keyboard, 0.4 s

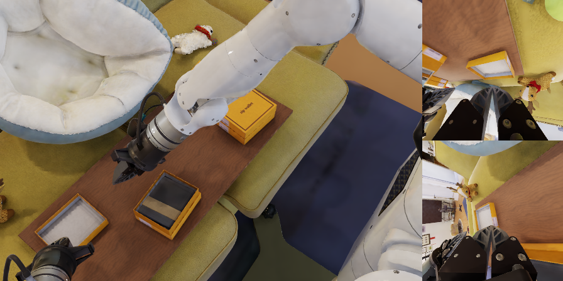R -214 857 455, -68 68 -27, 57 73 38, 0. L -316 857 317, -21 65 73, -92 12 -37, 0. Camera 974, 0 83 55, 100 0 0

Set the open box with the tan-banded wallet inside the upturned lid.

R> d23 r2 w6 i1 q1 L> d25 r2 w6 i2 q10 l13
